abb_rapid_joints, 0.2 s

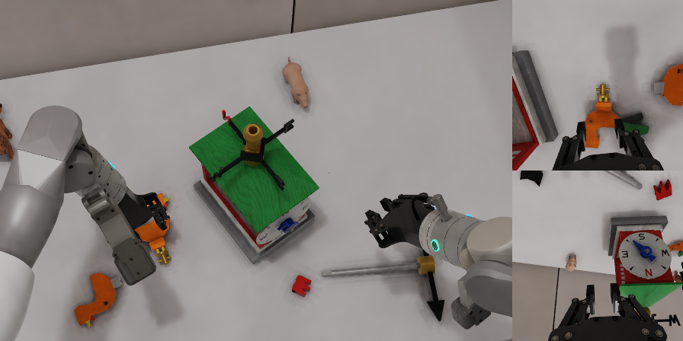R joints 100 60 -123 -114 -76 -23 25, 466 -176 188, 54 27 -80, -48 88 -3, 20. L joints -74 20 96 -37 9 -55 -61, 526 152 76, -11 -24 -96, -30 93 -20, 37. Camera 183 39 1065, 39 -6 -92, -15 -99 0
T_ROB_R: MoveAbsJ [99.7,60.0,-122.9,-114.1,-75.5,-23.2,25.4], vmax, fine, tool0;
T_ROB_R: g_MoveTo 20.2;
T_ROB_L: MoveAbsJ [-74.3,19.6,95.9,-36.9,8.8,-55.3,-60.8], vmax, fine, tool0;
T_ROB_L: g_MoveTo 37.1;

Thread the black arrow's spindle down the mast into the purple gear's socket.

T_ROB_R: MoveAbsJ [91.3,64.2,-122.9,-119.3,-73.4,-14.8,38.5], vmax, fine, tool0;
T_ROB_R: g_MoveTo 19.5;
T_ROB_L: g_MoveTo 37.7;
